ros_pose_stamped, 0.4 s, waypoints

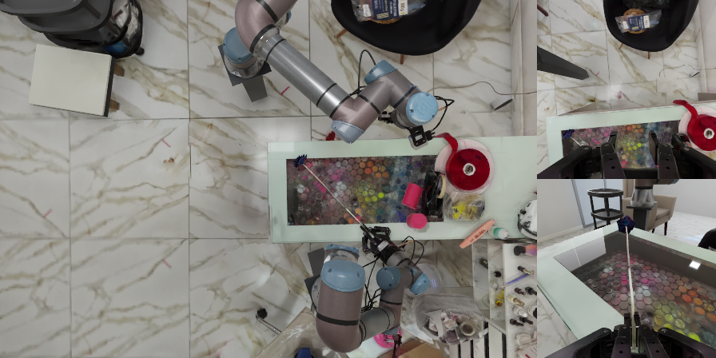R 201 -286 31, -29 69 -66, 93 38 -1, 6. L 366 44 402, 0 0 -100, 91 -42 0, 43. Camera 0 10 1981, -4 0 -100, 94 -35 -4
right_pose: {position: {x: 0.2014, y: -0.2857, z: 0.0306}, orientation: {x: -0.510, y: -0.755, z: -0.227, w: 0.344}}
right_gripper: {position: 0.0057}
left_pose: {position: {x: 0.3663, y: 0.0443, z: 0.4021}, orientation: {x: 0.842, y: 0.540, z: 0.000, w: 0.001}}
left_gripper: {position: 0.0434}

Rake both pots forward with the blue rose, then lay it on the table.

right_pose: {position: {x: 0.2015, y: -0.2851, z: 0.0302}, orientation: {x: -0.508, y: -0.754, z: -0.230, w: 0.346}}
right_gripper: {position: 0.0454}
left_pose: {position: {x: 0.3663, y: 0.0445, z: 0.4022}, orientation: {x: 0.842, y: 0.540, z: 0.000, w: 0.001}}
left_gripper: {position: 0.0438}
